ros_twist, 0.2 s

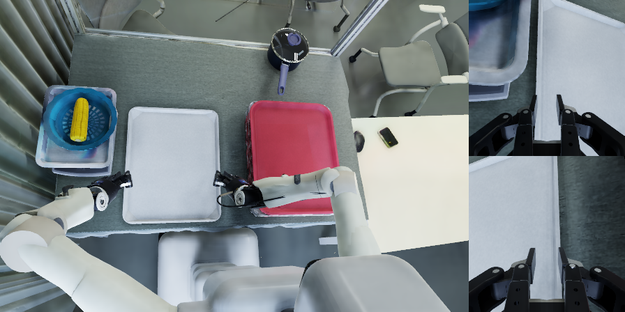R 397 23 74, 58 27 -77, -1 -94 -34, 29. L 399 364 72, 57 -29 -77, -1 -94 35, 30. Camera 151 201 1140, 28 -20 -94, -5 -98 19

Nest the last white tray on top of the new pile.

right_twist: {linear: {x: 0.002, y: 0.000, z: -0.039}, angular: {x: 0.00, y: 0.00, z: 0.00}}
right_gripper: {position: 0.030}
left_twist: {linear: {x: -0.002, y: 0.001, z: -0.039}, angular: {x: 0.00, y: 0.00, z: 0.00}}
left_gripper: {position: 0.030}
